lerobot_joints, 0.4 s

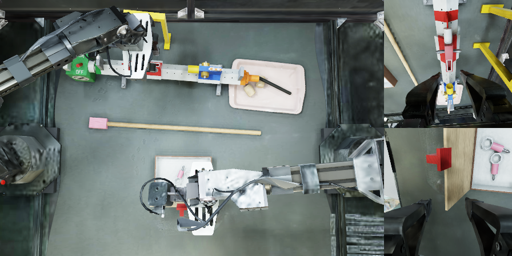R joints 5 17 -7 15 77 4, -106 -31 150, -26 0 -97, 97 -2 -26, 41. L joints 38 14 1 -7 66 -137, 250 91 137, -1 -18 -98, 100 -7 1, 33. Camera -1 4 897, 10 -1 -99, 0 -100 1
{"right_j1.pos": 5.2, "right_j2.pos": 17.4, "right_j3.pos": -6.9, "right_j4.pos": 15.1, "right_j5.pos": 77.0, "right_j6.pos": 4.3, "right_grip.pos": 70, "left_j1.pos": 37.7, "left_j2.pos": 14.1, "left_j3.pos": 1.3, "left_j4.pos": -6.9, "left_j5.pos": 66.3, "left_j6.pos": -136.7, "left_grip.pos": 56}

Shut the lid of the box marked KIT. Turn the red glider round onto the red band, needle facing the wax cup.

{"right_j1.pos": 5.8, "right_j2.pos": 19.3, "right_j3.pos": -3.3, "right_j4.pos": 15.8, "right_j5.pos": 72.7, "right_j6.pos": 3.5, "right_grip.pos": 71, "left_j1.pos": 37.6, "left_j2.pos": 15.7, "left_j3.pos": 4.2, "left_j4.pos": -6.7, "left_j5.pos": 62.8, "left_j6.pos": -136.1, "left_grip.pos": 59}
